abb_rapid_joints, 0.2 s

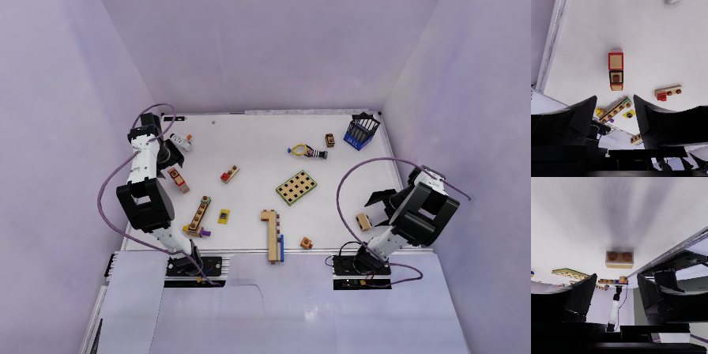R joints -38 92 56 -68 -12 36, 175 -374 65, -5 30 -95, -97 -24 -2, 81. L joints 16 100 90 -64 -7 -24, 336 411 149, 23 20 -95, 66 -75 0, 70. Camera -178 27 953, 51 1 -86, 0 -100 -2
T_ROB_R: MoveAbsJ [-38.3,91.7,56.1,-67.9,-12.2,36.0], vmax, fine, tool0;
T_ROB_R: g_MoveTo 81.3;
T_ROB_L: MoveAbsJ [16.0,99.9,89.9,-64.4,-7.2,-24.4], vmax, fine, tool0;
T_ROB_L: g_MoveTo 70.2;

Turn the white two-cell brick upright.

T_ROB_R: MoveAbsJ [-38.2,91.8,55.4,-70.1,-12.7,36.5], vmax, fine, tool0;
T_ROB_R: g_MoveTo 81.7;
T_ROB_L: g_MoveTo 70.5;
